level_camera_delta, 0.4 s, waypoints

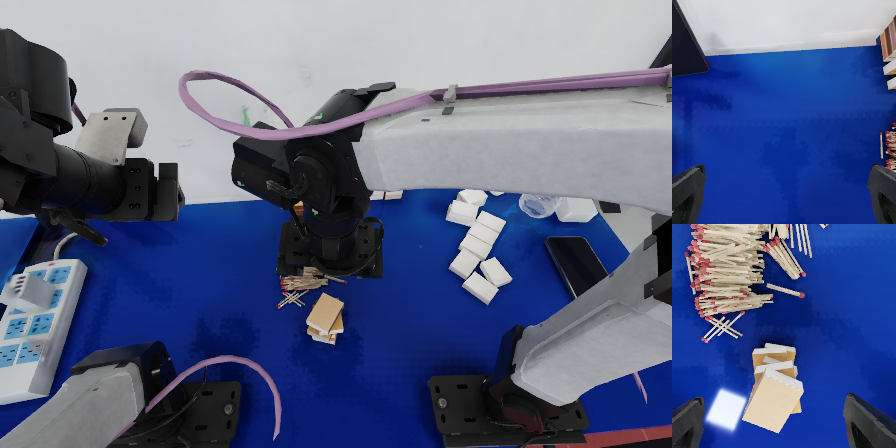R -5 417 242, -2 99 13, 100 2 -3, 75. L -251 340 300, -2 83 55, 100 0 4, 87. Camera 546, 1 79 61, 100 -1 0

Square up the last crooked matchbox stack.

R492523465484513497501 L500500500500500500501
